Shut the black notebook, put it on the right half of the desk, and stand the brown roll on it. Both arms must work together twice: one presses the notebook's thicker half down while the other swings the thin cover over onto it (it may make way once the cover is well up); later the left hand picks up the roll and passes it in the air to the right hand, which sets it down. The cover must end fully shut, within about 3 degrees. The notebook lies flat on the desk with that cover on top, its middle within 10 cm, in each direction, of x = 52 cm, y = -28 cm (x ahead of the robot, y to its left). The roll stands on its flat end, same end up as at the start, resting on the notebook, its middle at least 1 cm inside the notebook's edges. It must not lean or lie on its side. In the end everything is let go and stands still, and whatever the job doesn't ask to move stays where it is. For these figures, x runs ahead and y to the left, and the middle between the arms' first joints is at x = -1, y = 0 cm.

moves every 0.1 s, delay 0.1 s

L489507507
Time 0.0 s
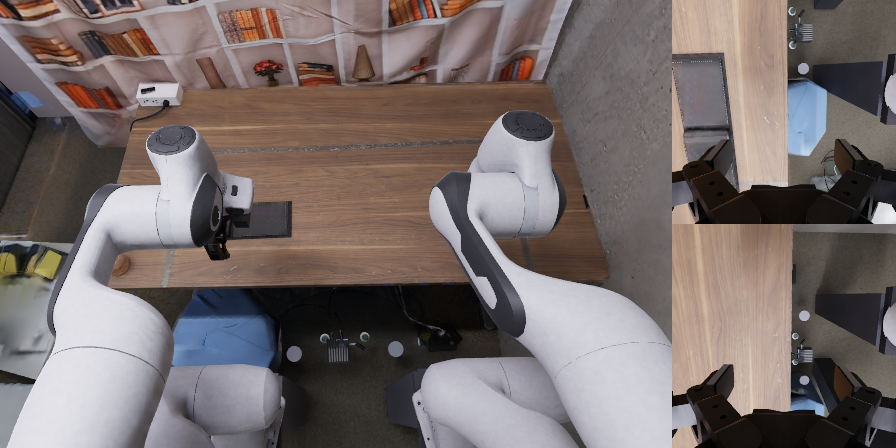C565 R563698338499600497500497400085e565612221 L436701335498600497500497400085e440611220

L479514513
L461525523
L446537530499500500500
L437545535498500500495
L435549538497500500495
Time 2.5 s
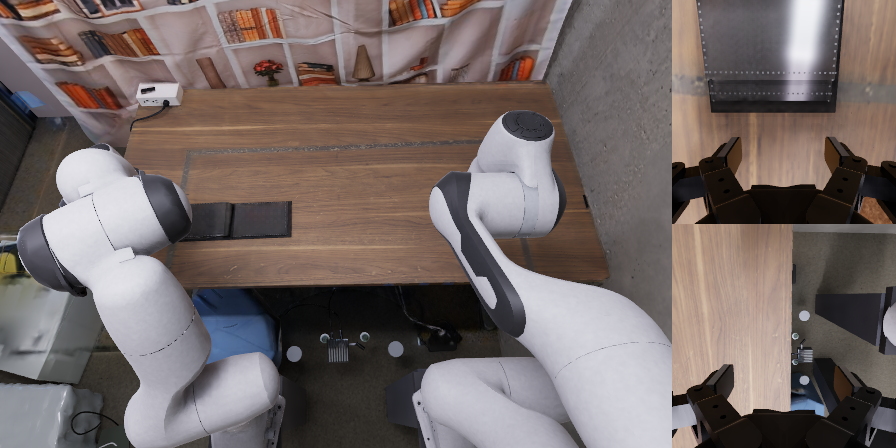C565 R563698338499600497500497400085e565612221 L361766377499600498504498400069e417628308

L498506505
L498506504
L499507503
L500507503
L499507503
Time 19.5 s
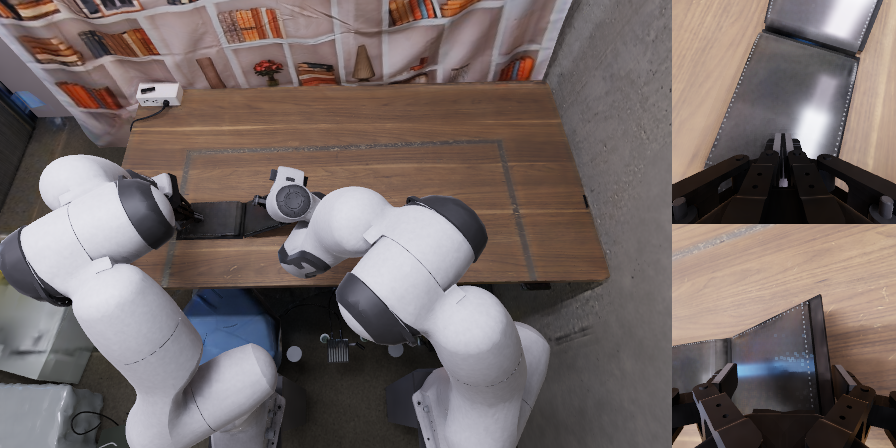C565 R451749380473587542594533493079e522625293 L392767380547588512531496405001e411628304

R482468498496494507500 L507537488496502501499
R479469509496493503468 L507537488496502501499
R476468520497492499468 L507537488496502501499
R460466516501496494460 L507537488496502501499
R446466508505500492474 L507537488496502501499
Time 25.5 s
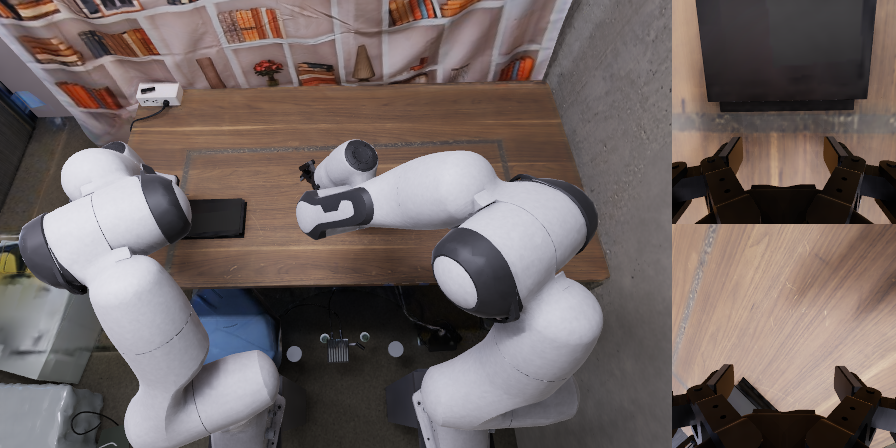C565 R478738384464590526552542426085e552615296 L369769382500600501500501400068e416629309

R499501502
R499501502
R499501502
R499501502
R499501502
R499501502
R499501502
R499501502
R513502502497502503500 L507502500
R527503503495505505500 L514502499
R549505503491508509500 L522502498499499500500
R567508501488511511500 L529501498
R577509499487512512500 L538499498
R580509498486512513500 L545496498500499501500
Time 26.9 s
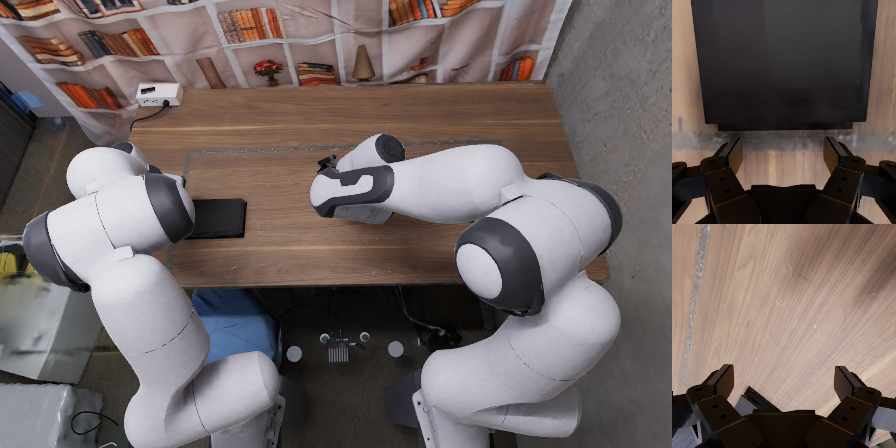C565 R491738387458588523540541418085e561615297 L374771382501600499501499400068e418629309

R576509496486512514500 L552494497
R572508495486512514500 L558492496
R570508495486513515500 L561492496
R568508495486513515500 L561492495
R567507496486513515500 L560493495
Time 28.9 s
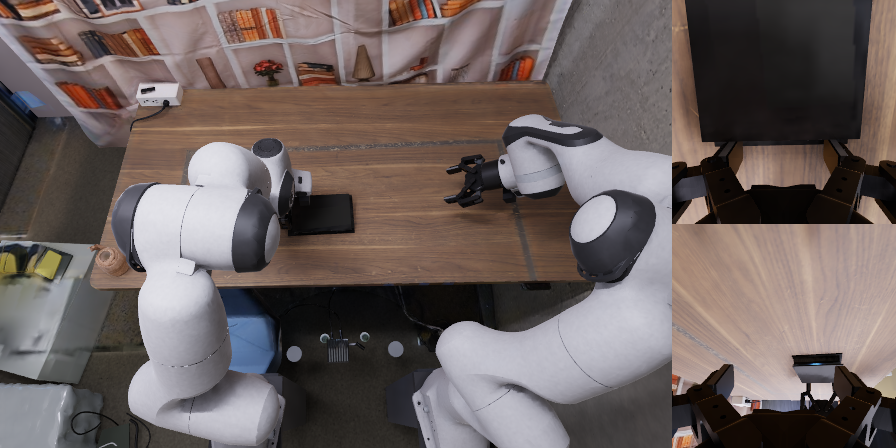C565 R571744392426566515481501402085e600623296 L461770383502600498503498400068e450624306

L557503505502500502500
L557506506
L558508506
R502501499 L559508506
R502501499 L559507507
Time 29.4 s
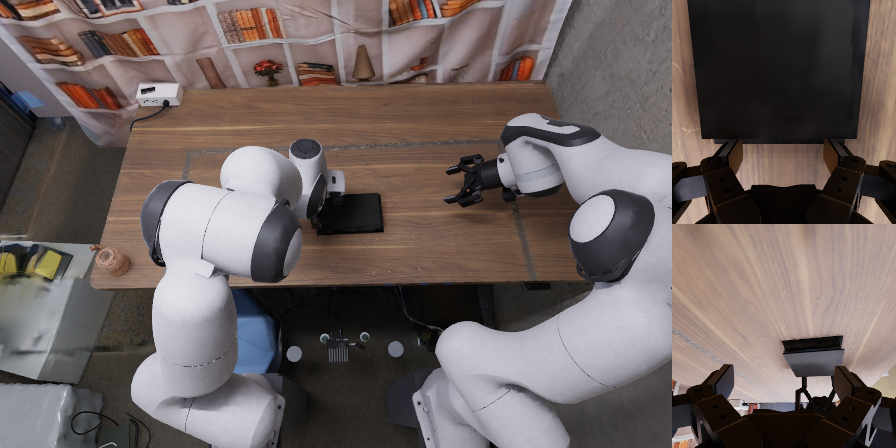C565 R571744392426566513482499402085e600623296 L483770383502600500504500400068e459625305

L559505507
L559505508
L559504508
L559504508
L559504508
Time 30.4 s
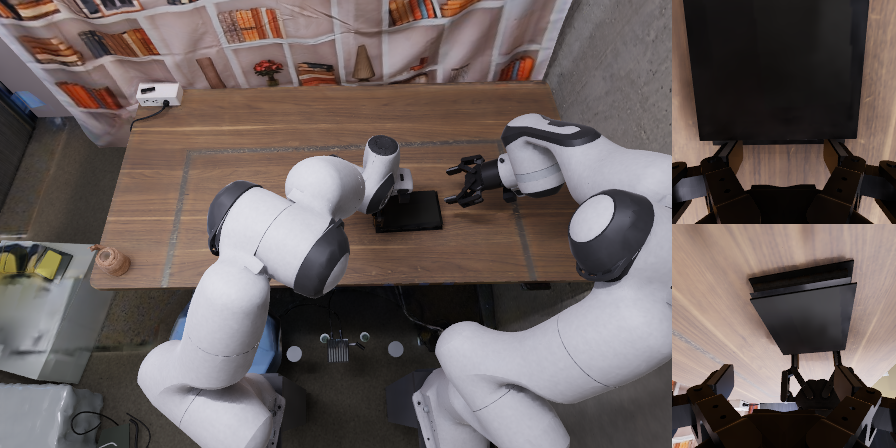C565 R571744392427567513482499402085e600624296 L526770384502600499504499400068e476635307

L540500509
L524501509
L512501509
L504502508
L502502507
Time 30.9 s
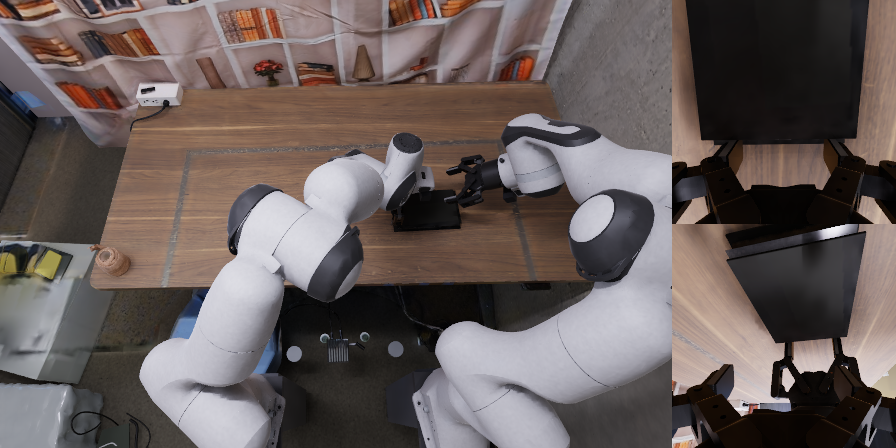C565 R571744392427567513482499402085e600624296 L538770385502600499504499400068e481640307

L502501507
L502501506
L501501504
L501501503
hold
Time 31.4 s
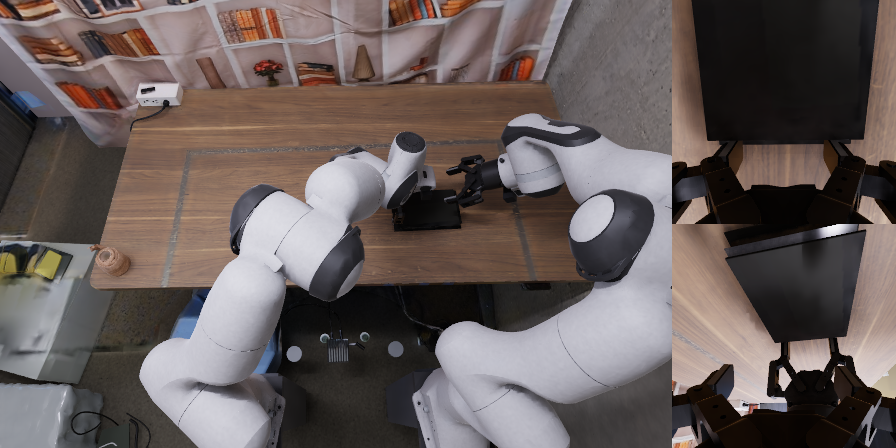C565 R571744392427567513482499402085e600624296 L538770386500600500504500400068e481641308

hold
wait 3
L487490499
L475481499
L449474495500503500500
L426467488499506500500
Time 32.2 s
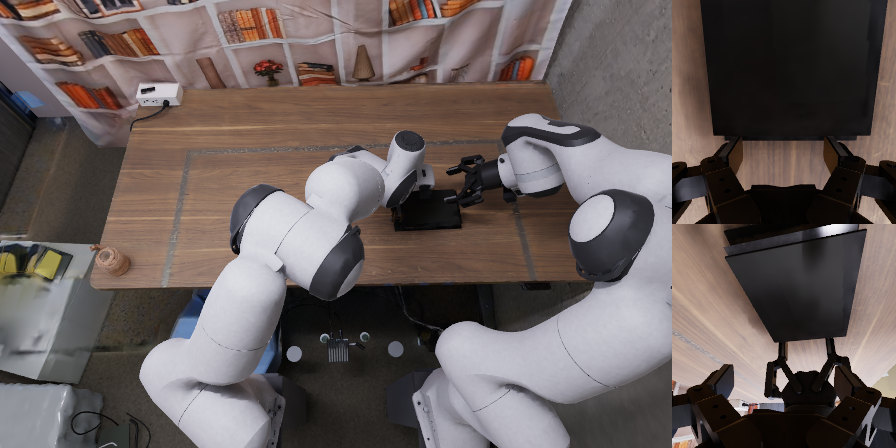C565 R571744392427567513482500402085e600624296 L536769388500600501504501400068e480640308

L408466480499510499500
L399467474499512499500
L397470469500514498506
L399473465501514498506
L402474464501515498508
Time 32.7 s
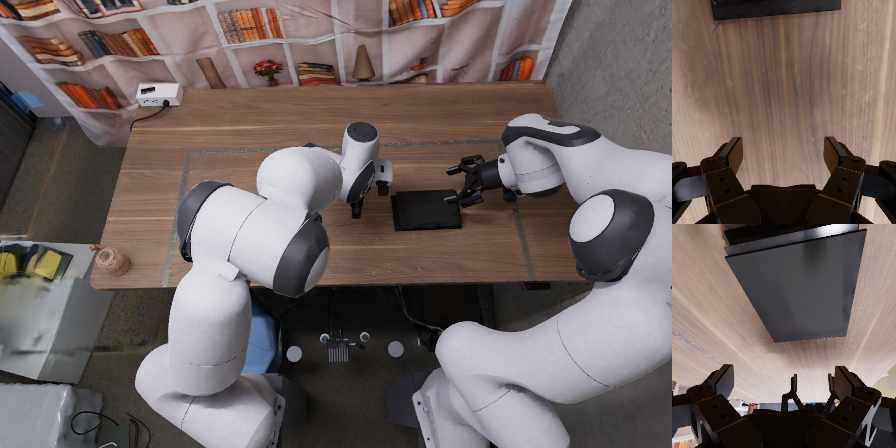C565 R571744392427567513482500402085e600624296 L509761386499600499495499400068e467627304

L404475464501515498500
L405475466501515499500
L406475468502515499500
L406476468502515498500
L407476468502515498500
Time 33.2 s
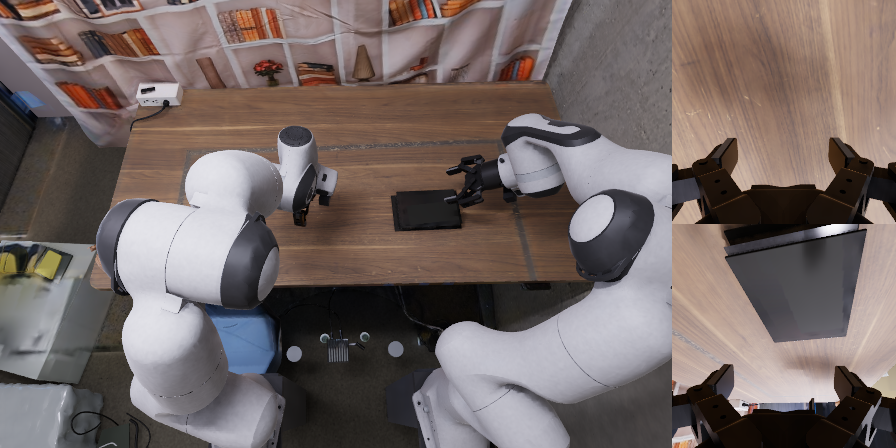C565 R571744392427567513482500402085e600624296 L474754378499600498479498402076e452615293

L408477468502514498506
L409478468502514498506
L410480468502514499507
L411482468502515499500
L412485468501515499500
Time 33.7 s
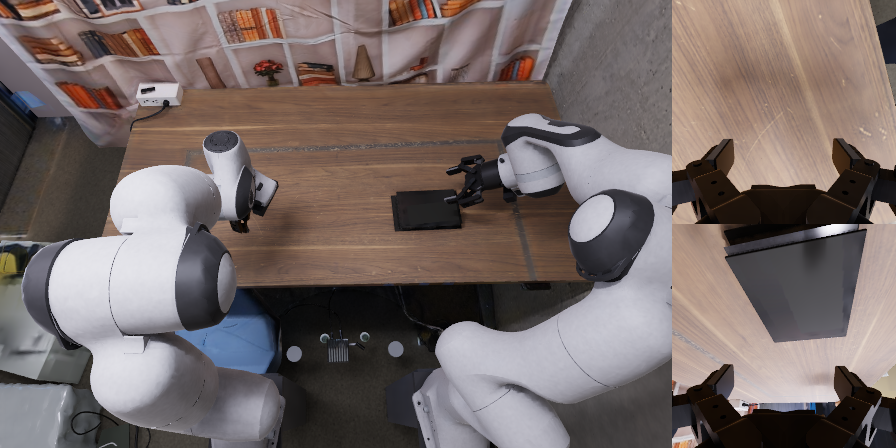C565 R571744392427567513482500402085e600624296 L438747370499600499464498407082e440609282

L413487468501515499500
L414491469500515499500
L415494469500515498500
L416498471500515498500
L416500473500515498500
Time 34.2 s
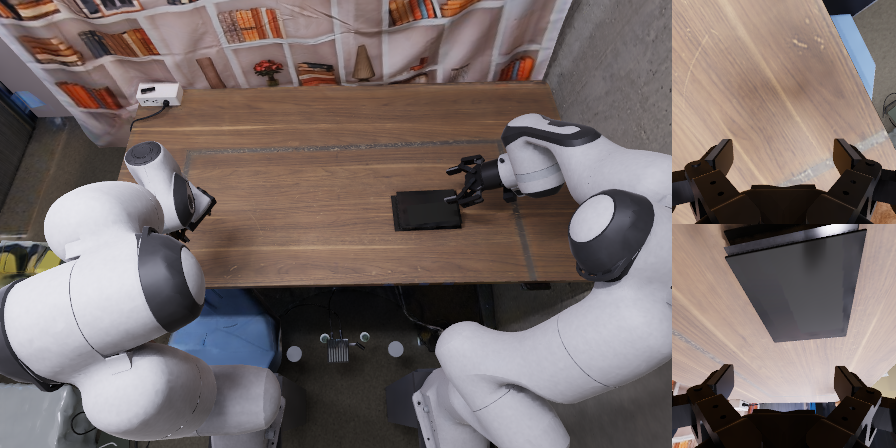C565 R571744392427567513482500402085e600624296 L398743360499600500447499415083e432607275

L416501477500515498500
L416504481500515498500
L415507484500514498500
L415510486499514497500
L419515487499512497500
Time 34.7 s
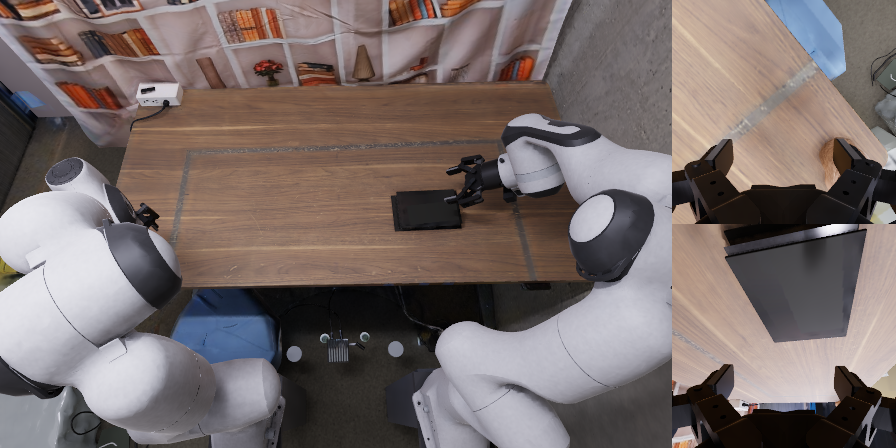C565 R571744392427567513482500402085e600624296 L367741351498600500434499425083e426608276

L423520489499510497500
L442523493500507498500
L460524496500504497500
L482519500501502497500
L496512503502502497500
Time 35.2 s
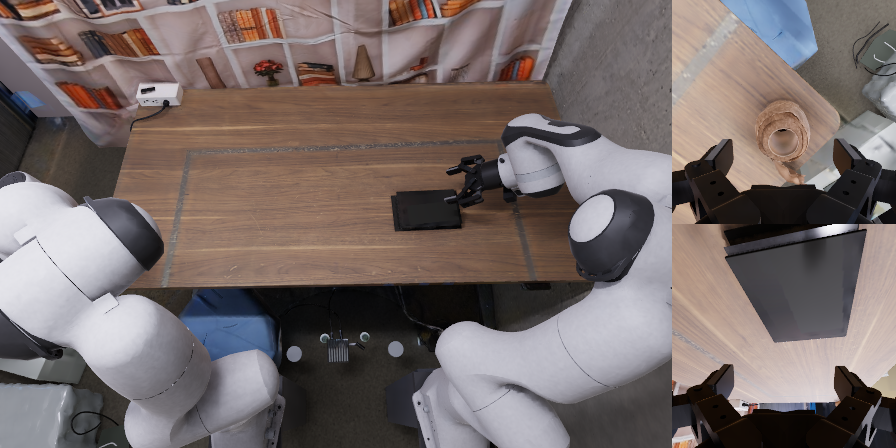C565 R571744392427567513482500402085e600624296 L339745345497600498426497432083e417614287

L503506504502502497500
L506502503503501497500
L506501502503501497500
L506502500503501497500
L505502499503501497500
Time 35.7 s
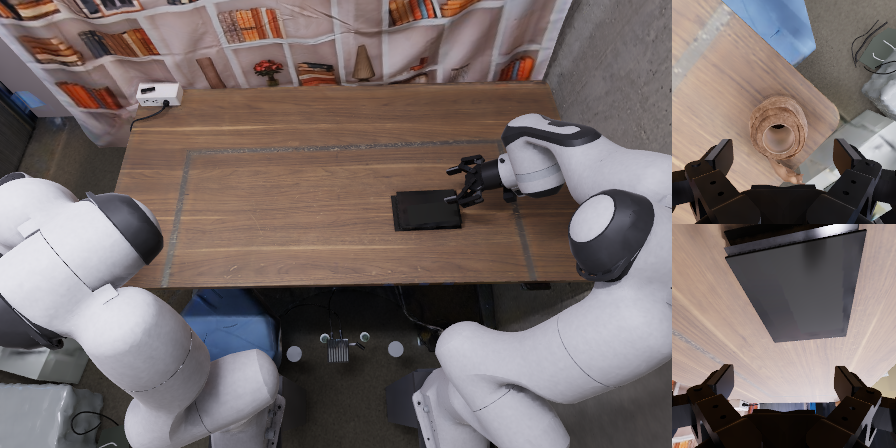C565 R571744392427567513482500402085e600624296 L337747346498600498426497433083e415616290

L504502498
L503501497
L503501497
L503500498
L503499500
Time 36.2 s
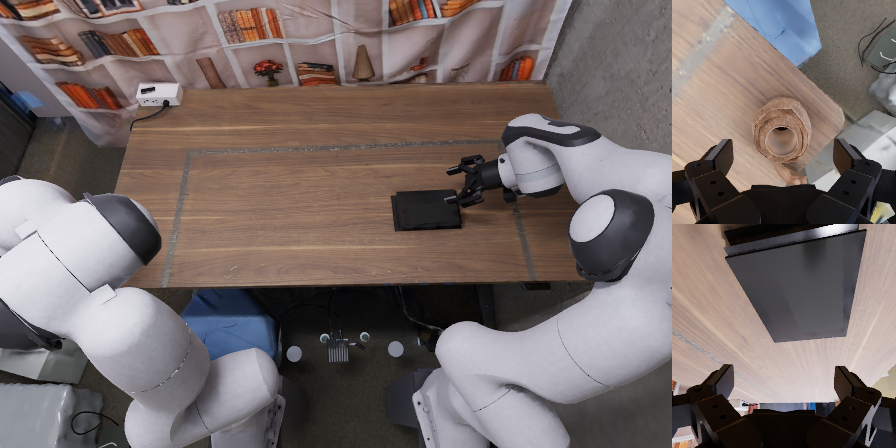C565 R571744392427567513482500402085e600624296 L337748345500600500425500434083e415616290

L502498500
L501498500
L500498500
L500498500
L500498500
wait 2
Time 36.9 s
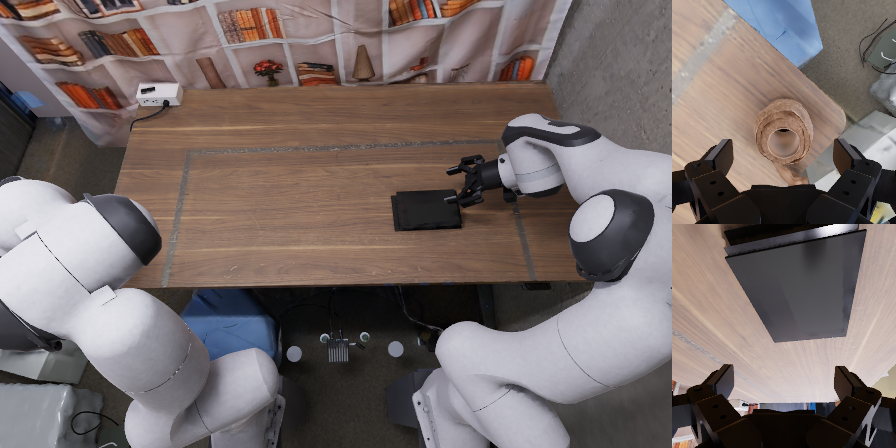C565 R571744392427567513482500402085e600624296 L338748345500600500425500434083e415616289

hold
hold
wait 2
L496509503
L493517506
L492525507
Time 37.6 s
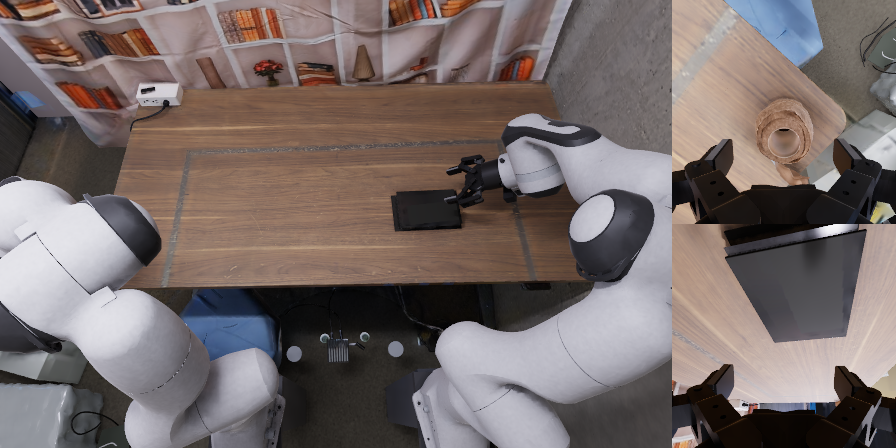C565 R571744392427567513482500402085e600624296 L338748345500600501425501434083e415616289

L491531507
L491534506
L491534506
L491529507e481517515
L491524507e481515511
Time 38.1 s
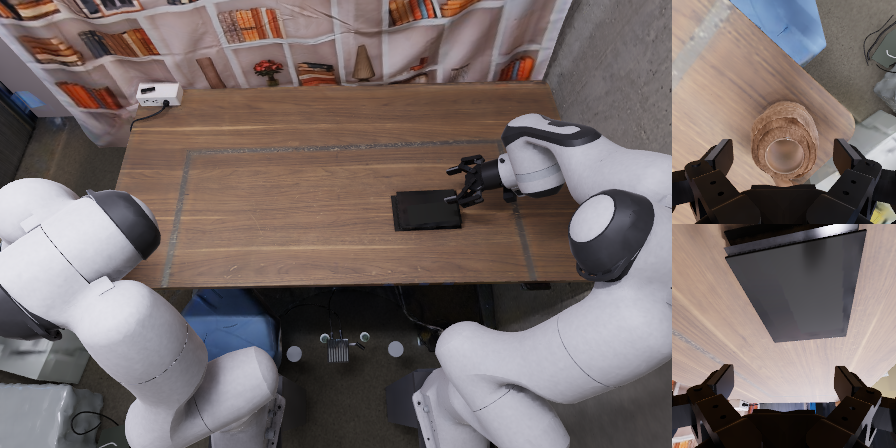C565 R571744392427567513482500402085e600624296 L338756346500600501425501433083e412619293

L491516507
L490510505
L490506504497500501460
L491505504497501502460
L493506504497500501460
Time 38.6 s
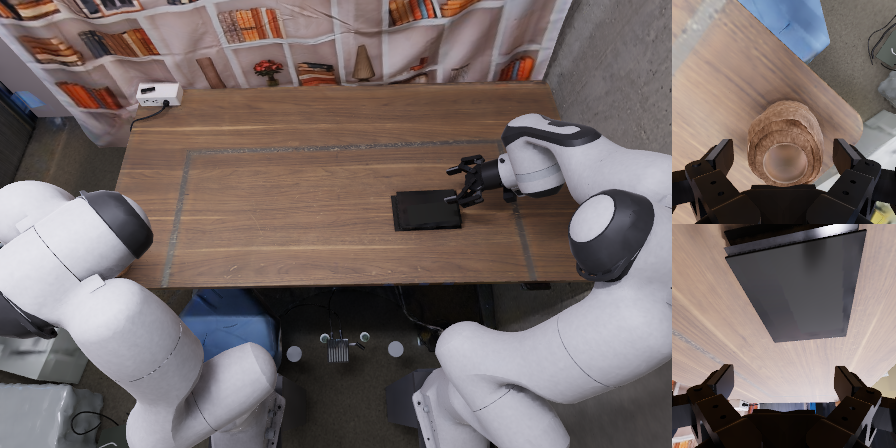C565 R571744392427567513482500402085e600624296 L337760347501600502425502434075e409621294

L496506502497500500460
L497506501498499500460
L498506500498499500460
L498506500499499500460
L498506500
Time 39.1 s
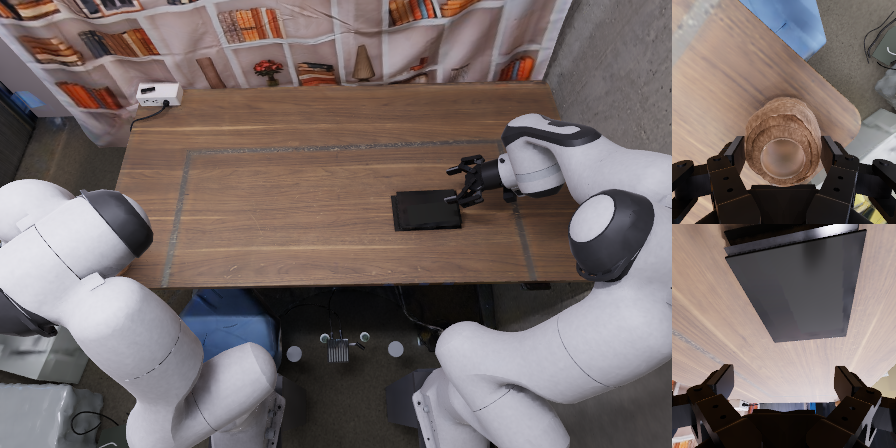C565 R571744392427567513482500402085e600624296 L336759347500600501425501434061e409621294

L498506500
L498506500
L498506500
L498494500
L498483500
L506465501
L517450501499497500490
L543453504499495499490
L567462506499494499490
L587477505500494499490
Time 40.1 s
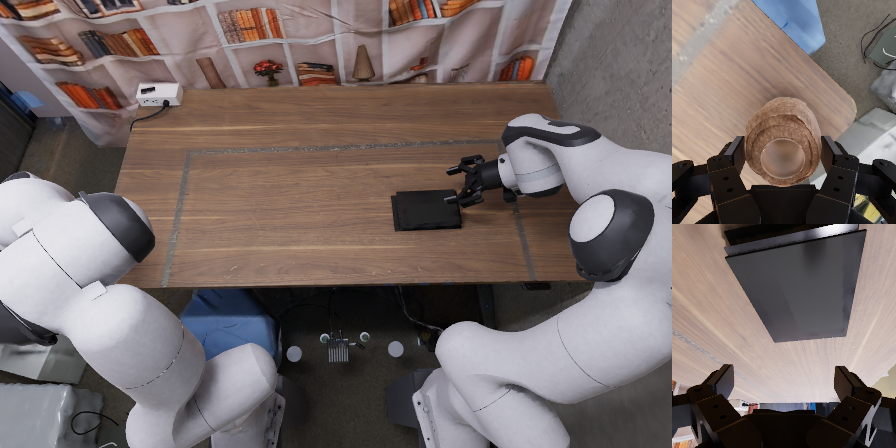C565 R571744392427567513482500402085e600624296 L339750351499600500426499432061e412618291

L596489503499494499490
L596494501500494499490
L592495501501493500490
L589494501501493500490
L588493502501493500490
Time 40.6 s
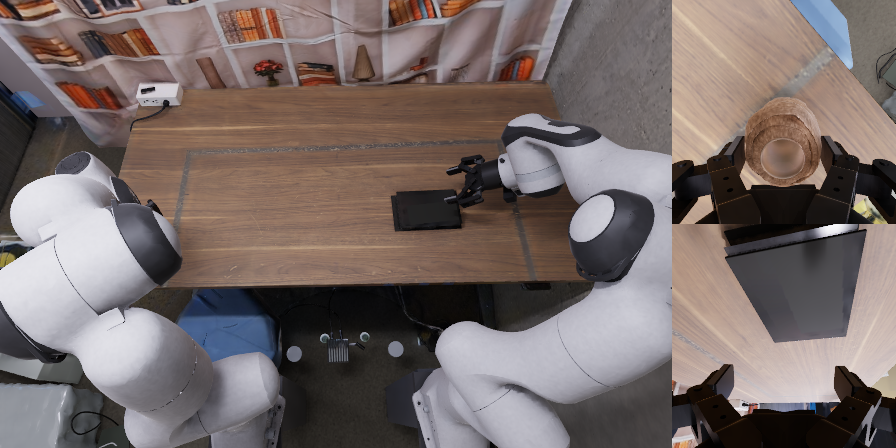C565 R571744392427567513482500402085e600624296 L370747358500600499432499427061e424611285

L587492502501493500490
L587492503501493500490
L586493503502494500490
L585494503502494500490
L583495502501494500490
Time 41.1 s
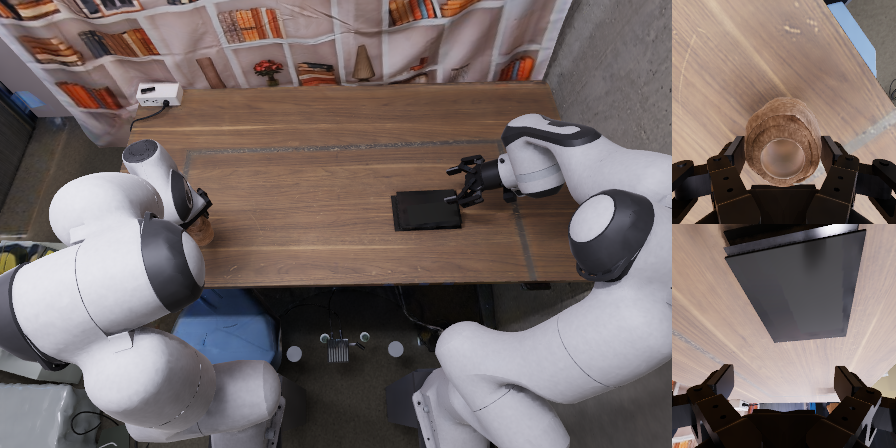C565 R571744392427566513482499402085e600624296 L399746365500600499438499422061e431609281

L582495502501493500490
R491501499500500501500 L581495503501493500490
R482503497501500503500 L580494503501493500490
R469505495501500504500 L579494505501493500490
R460508493501500505500 L578494507500493500490
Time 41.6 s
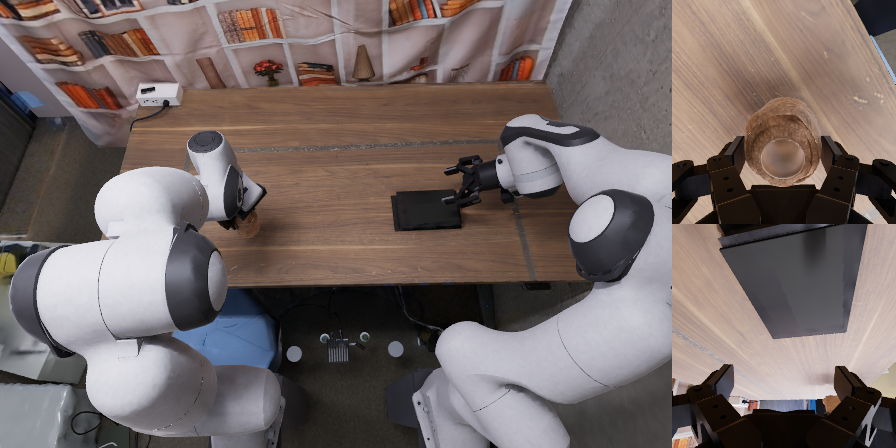C565 R568744391425565514482499402085e600623296 L434745371500600500445500417061e438608281

R456511492501500504500 L578495509500493501490
R455513492501500504500 L578497511499493501490
R454514493502500504500 L578500512498494501490
R454515495502501504500 L578503513498494501490
R453516496502501505500 L577504514497493501490
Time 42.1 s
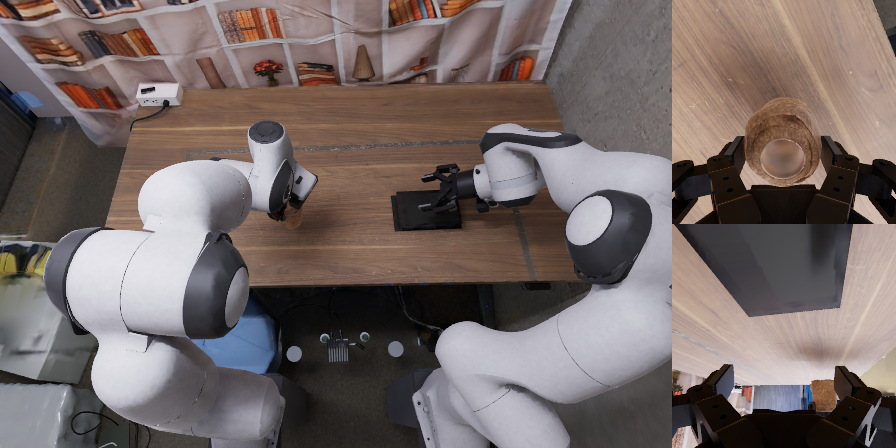C565 R553746387420559514482499402085e599623297 L462743375501600502451502413061e444609282

R453516496501501505500 L577504514497493501490
R461515498501500504500 L577504515498493502490
R469514500501500503500 L578503515498493502490
R482511503 L579503515498493502490
R491508505 L579503516498494502490
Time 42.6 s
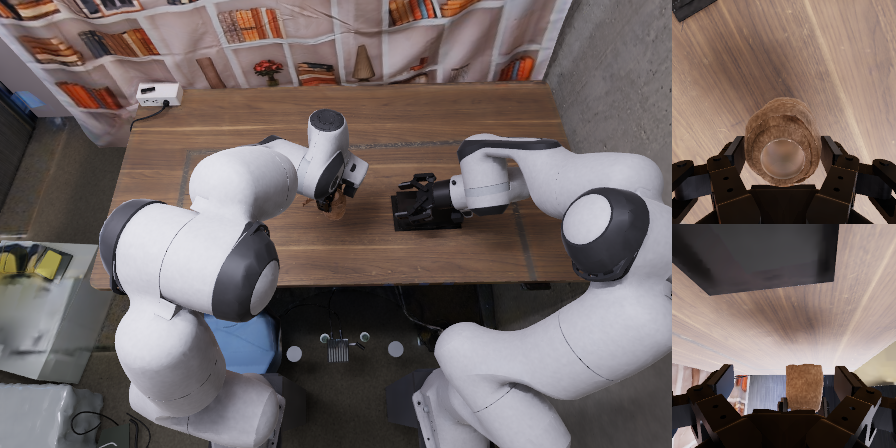C565 R537749383416553515483500402085e598625299 L493743382501600502459502409061e452614291

R497507506 L565503514498495502490
R498506506 L552503512498496502490
R498506506 L529503508498497502490
R498506506 L512502505499498502490
R498505506 L501501502
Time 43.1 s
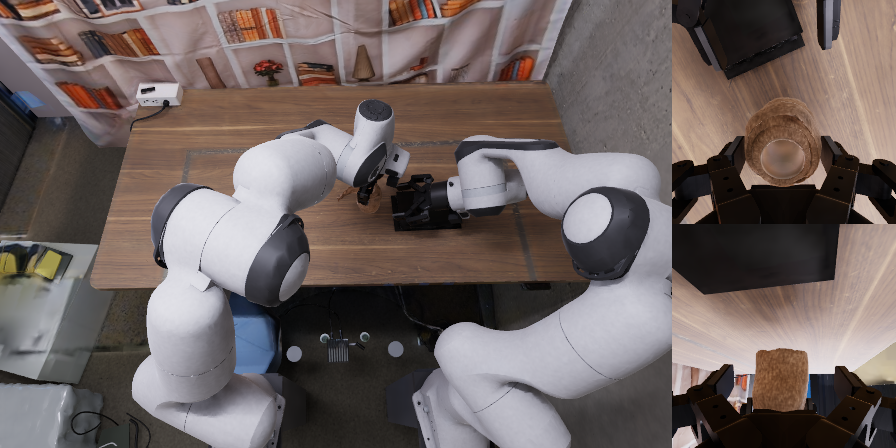C565 R535750383416552515482500402085e599626300 L518743387502600500464501407061e462622300

R498503505 L497499499
R498501505 L496498498
R500500505 L496498498
R501499505 L497498498
R501499503 L498498499
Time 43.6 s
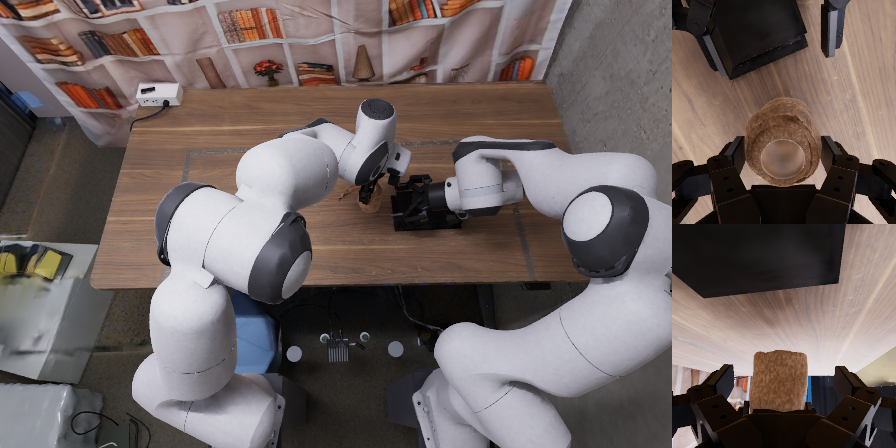C565 R534751384416552515482500402085e600627301 L518744388501600500465500406061e462623301

L499498499
L500498498
L500499498
L500499498e496499501
hold
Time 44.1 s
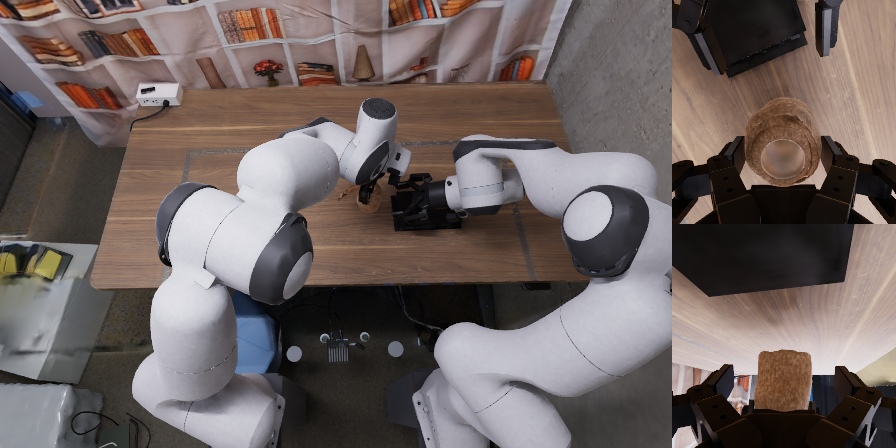C565 R534751385416552516482500402085e600627302 L518744388500600500465500406061e462623300

hold
hold
hold
hold
hold
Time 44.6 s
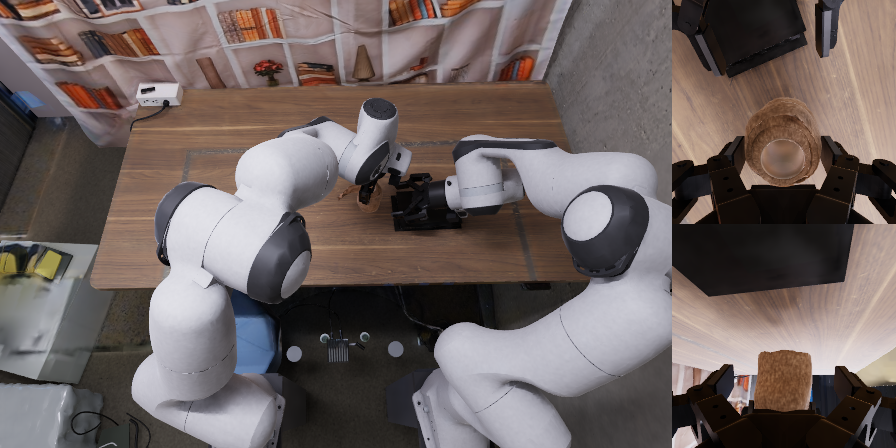C565 R534751385416552516482500402085e600627302 L518743388500600500465500406061e462623301

hold
hold
hold
hold
hold
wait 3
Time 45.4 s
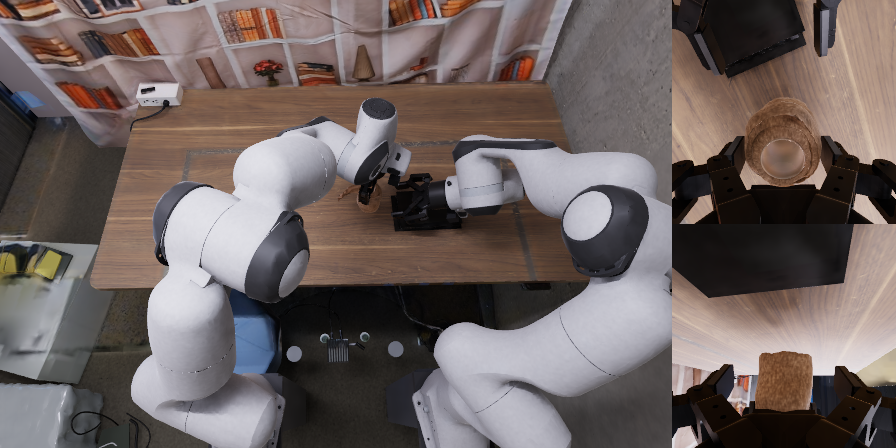C565 R534751385416552516482500402085e600627302 L518743387500600500465500406061e461622301

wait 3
R490501500
R480502502
R470503504499501500500
R463504507
R460505509
R460505511
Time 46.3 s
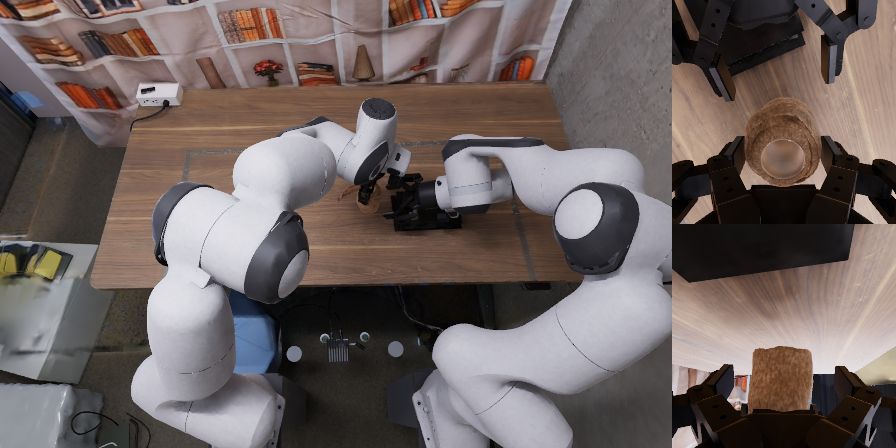C565 R527751385416552515482499402085e597628304 L518743387500600500465500406061e461622301

R468504512
R477503513
R487501512
R493500511 L501500501
R497500510501502501460 L501500501
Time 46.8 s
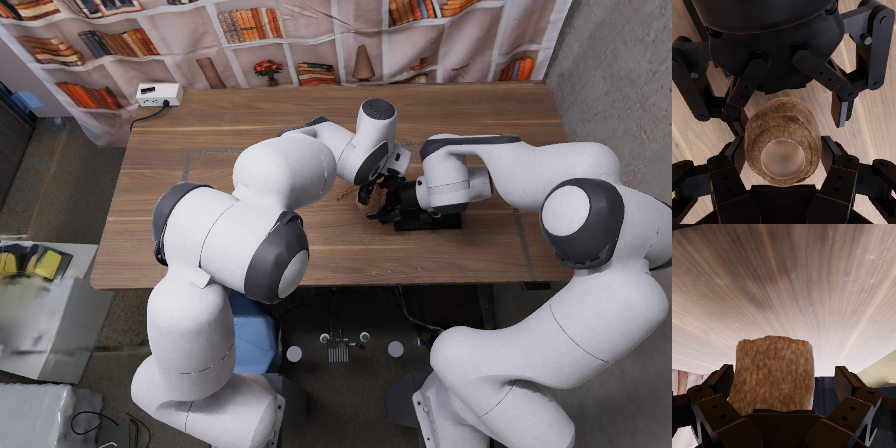C565 R516752385417553514483499401085e594629308 L518743387500600500465499406061e461622301

R498500510501502501460 L501500501
R499499509501502501460
R496500505500501501460 L502498503
R495500503500501502460 L503498503
R495500503500501501460 L503498503
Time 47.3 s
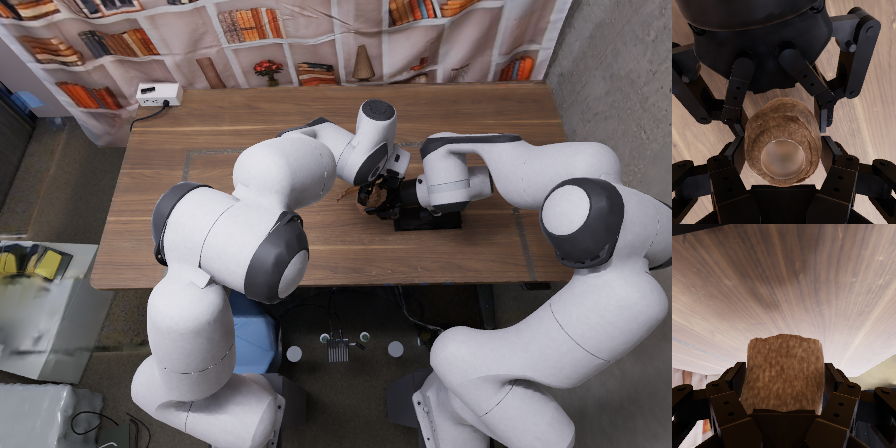C565 R517752387417554515482499402064e594629308 L517744387500600499465499406061e461622301

R495500503500501501460 L503498503
R496500502 L504498502
R498500501 L505498501
L506498501
L506498501
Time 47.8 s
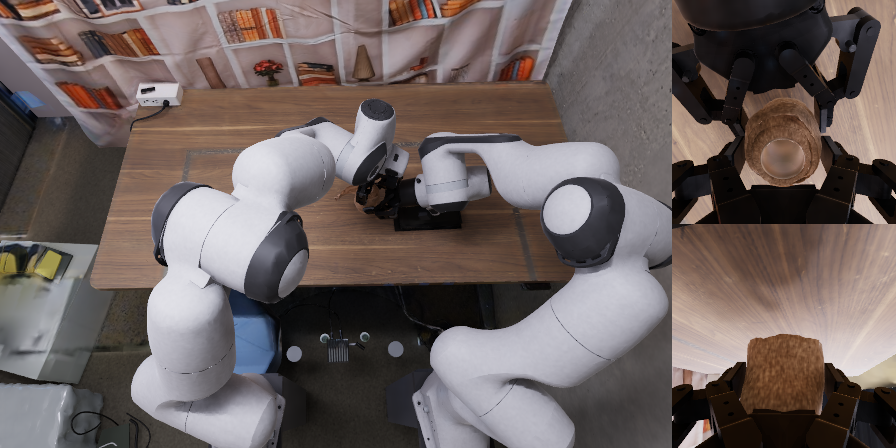C565 R516752387417553515482500402064e595630309 L516744387499600500465499406061e461622301

R502497500 L506498501
R506494499 L506498500
R505494499 L506498500
R504495498 L505499500
R503496497 L504500499
R502497496 L503501498
R502497496 L503501498
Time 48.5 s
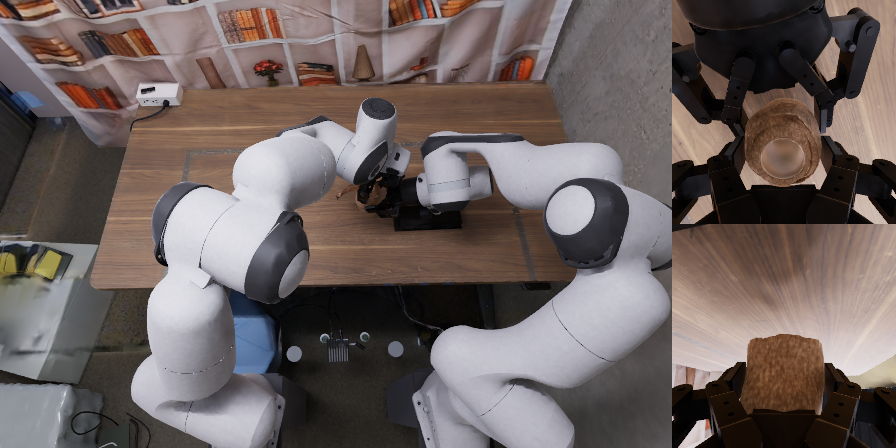C565 R517752388417553516481501402064e595630308 L517743388500600501464500407061e461622301

R502497496 L502501498
R502497496 L502501498
R502497496 L502501498
R502497496 L502501498499499500524
R502497496 L502501498499499500524
R502497496 L502501498499499500524
R502497496 L501501498499500500519
R503497496 L494504499499501501505
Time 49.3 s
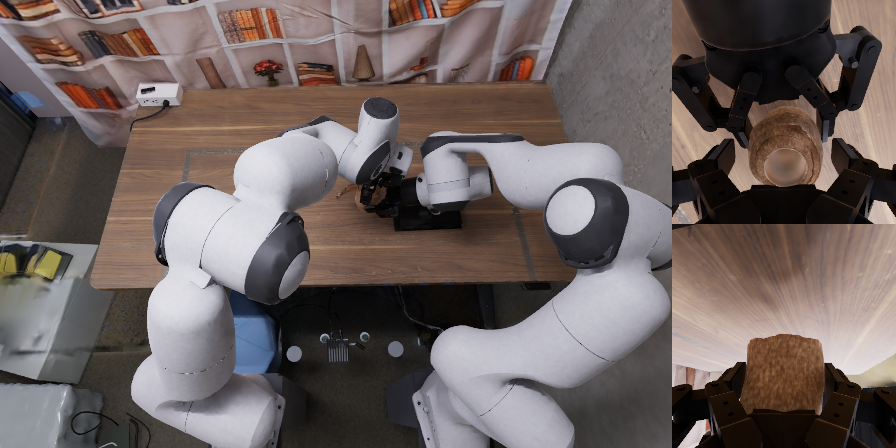C565 R517751388417553516481500402064e596630308 L520742387501600501466501406082e461622300

R503498496 L489505501
R504498497 L488506501
R504498497 L489505501
R504498498 L491505500
R503498498 L494503499
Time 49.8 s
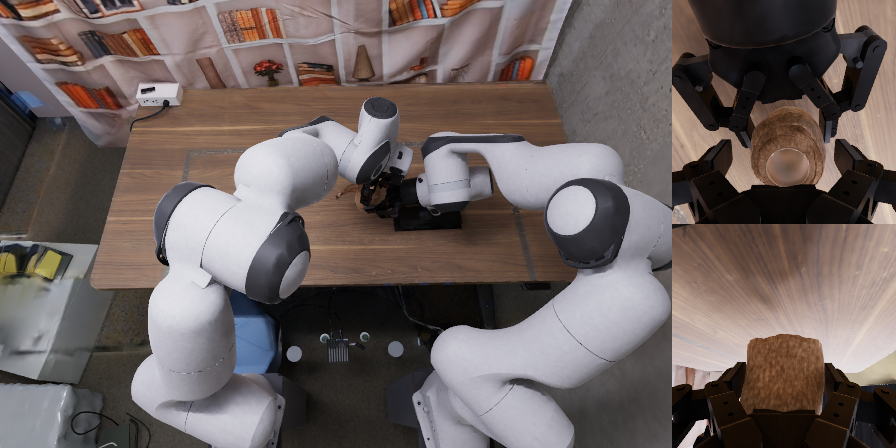C565 R517751387416552516481499402064e596630308 L519742388501600500467501406085e462622301

R502498498 L497501499
R502498498
R501499499 L500482499
L500466500
R512501500 L492448500
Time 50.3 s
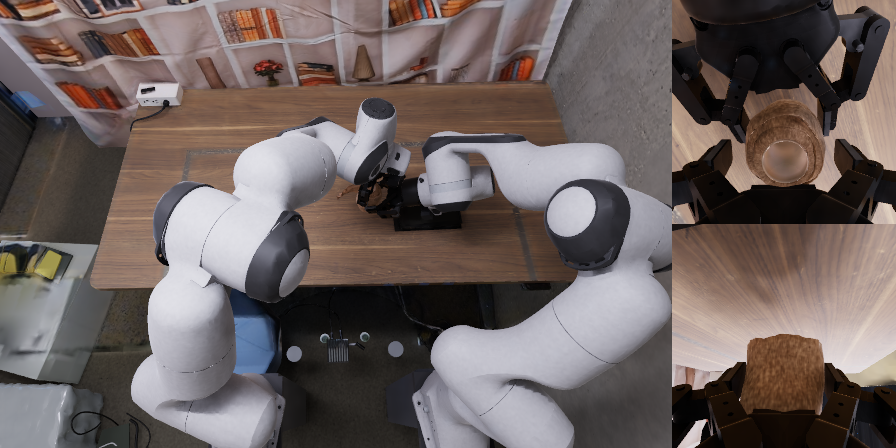C565 R517751387417553516481499402064e595629307 L518743387500600499466499406085e461622300

R524502500 L484435500
R543503500 L468437499
R558504499 L455444498
R566505500 L454460497
R568505501 L458473494
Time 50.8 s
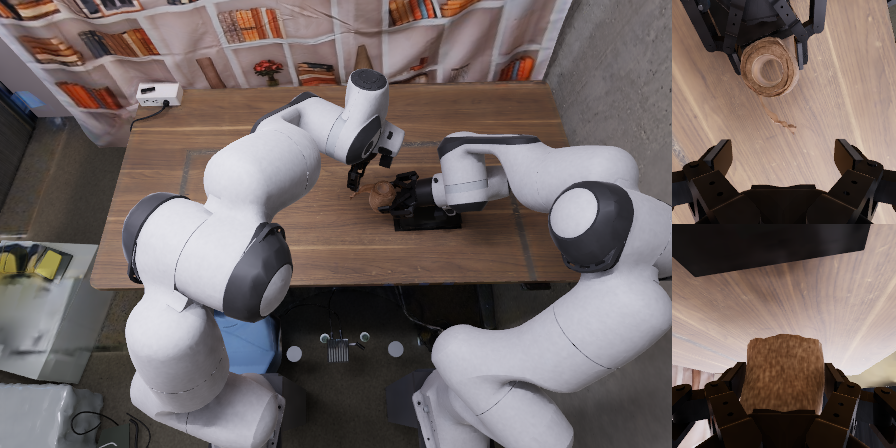C565 R527751387417553516481499402064e596628305 L511725389499600500465500406085e457616293

R567504503 L474486492
R564504505 L488493492
R557510506 L498497492
R550517507 L502498493
R531527507 L502497494
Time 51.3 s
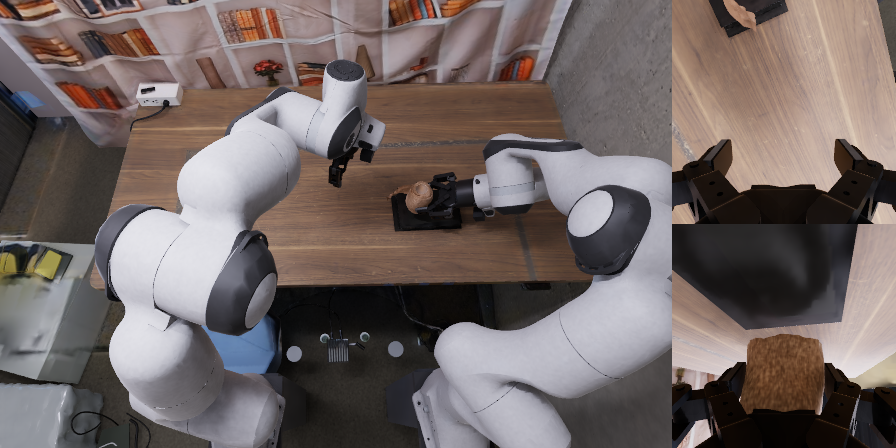C565 R555752386417553517480499402064e602628300 L500719388499600500465499406085e452612288

R514536508 L502496495
R502537508500498502490 L502496496
R496536509501497502490 L501496496
R497530511501497501490 L501497497
R499525512502498500490 L501499498
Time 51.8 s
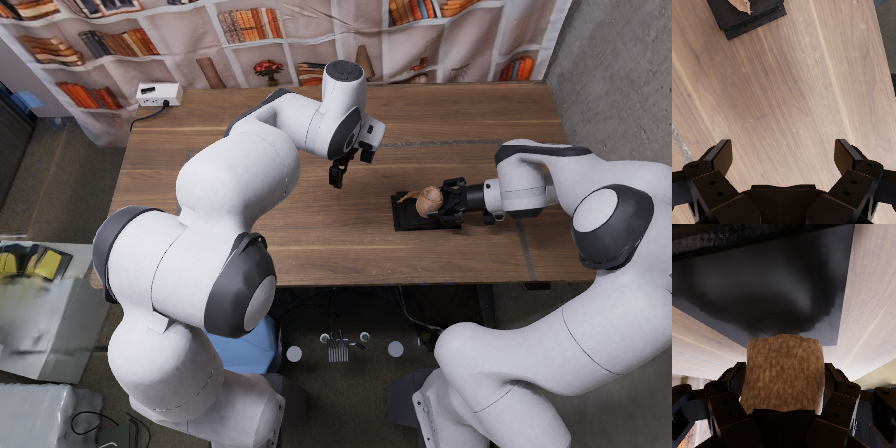C565 R561757385417553516480497402064e606631301 L500718387500600499466499406085e452612287

R501521512502498500490
R501518511503498499490
R501518510502498499490 L500502502
R501518509502498499490 L500501502
R499517508 L500501503
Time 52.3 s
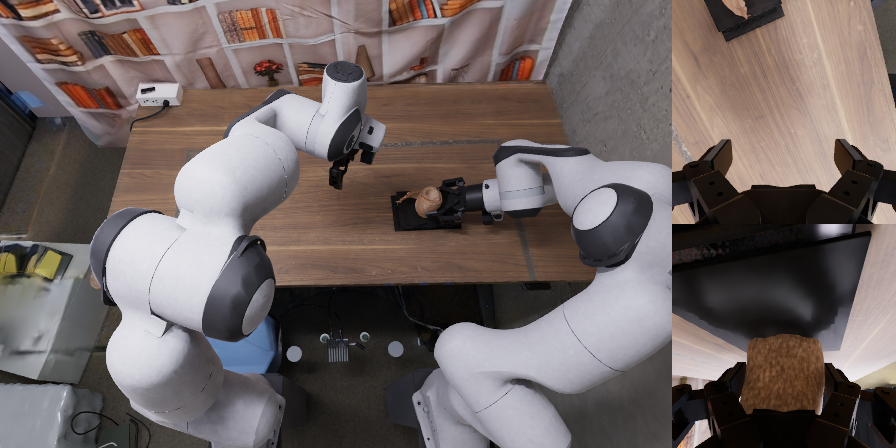C565 R561759386417553515481498402064e607633303 L500718386500600499465499406085e452612286

R498515505 L500501503
R497511502 L500501503
R498506500 L500501503
R499505499 L500501502
R499505498 L500501502
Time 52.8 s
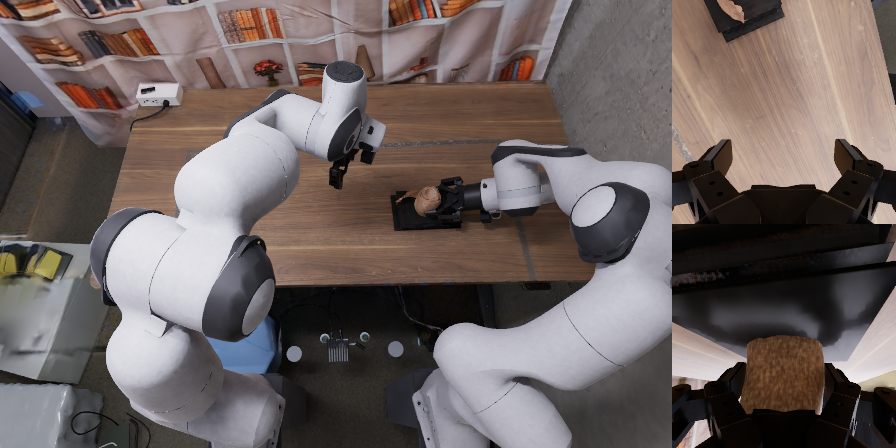C565 R561762389416553515482500402064e608636305 L500718387500600500465500406085e452612286

R499505498 L500501502
R499505498 L500501502
R499505498 L500501502
R499505498
R499505498
R499505498
R499505498
R499505498
R499505498
R499505498
R499505498
R499505498499501500521
R499505498499501500521
R499505498499501500521
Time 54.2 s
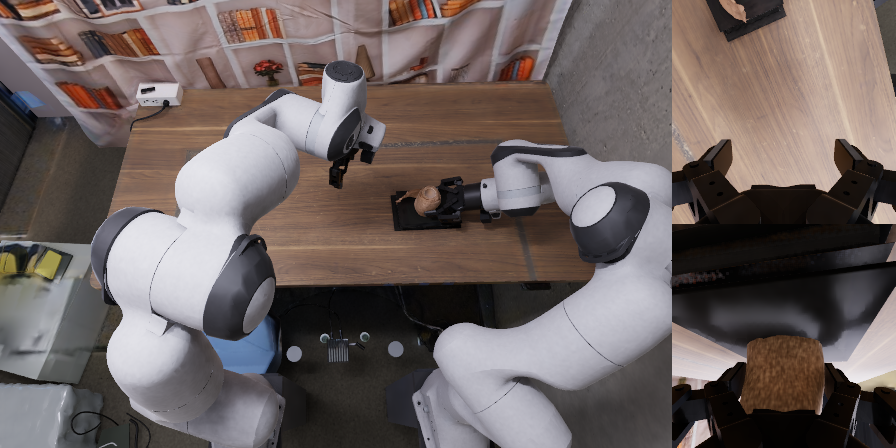C565 R561762389416553515482500402067e608636305 L501718387500600500466500406085e452612287

R499504498500501500516
R499501498
R500497499
R501495500
R501494500
